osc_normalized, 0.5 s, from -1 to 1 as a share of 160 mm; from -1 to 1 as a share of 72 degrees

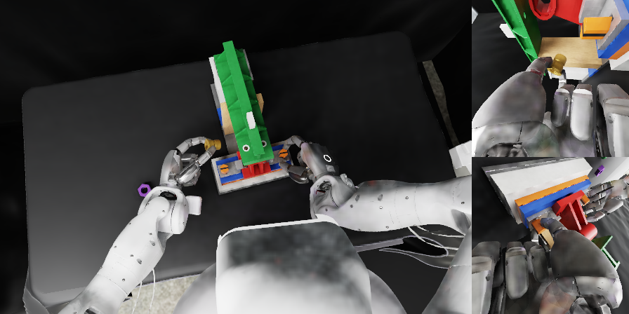R 417 -106 93, 34 54 -77, -85 52 -1, 16, tips -41 -84 193, -39 -110 194, -23 -78 94, -2 -80 88, 17 -86 79. L 454 81 134, 37 -93 0, 69 27 -67, 25, tips -51 80 189, -51 115 191, -27 82 91, -7 83 86, 12 89 76. Camera 188 52 1101, 23 -3 -97, -13 -99 0

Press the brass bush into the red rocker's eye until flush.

[0.000, 0.000, 0.000, 0.000, 0.000, 0.000, 0.82, 0.000, 0.000, 0.000, 0.000, 0.000, 0.000, 0.000, 0.000, 0.000, 0.000, 0.000, 0.000, 0.000, 0.000, 0.000, -0.092, -0.096, 0.063, -0.086, 0.022, 0.032, 0.68, 0.000, 0.000, 0.000, 0.000, 0.000, 0.000, 0.000, 0.000, 0.000, 0.000, 0.000, 0.000, 0.000, 0.000, 0.000]
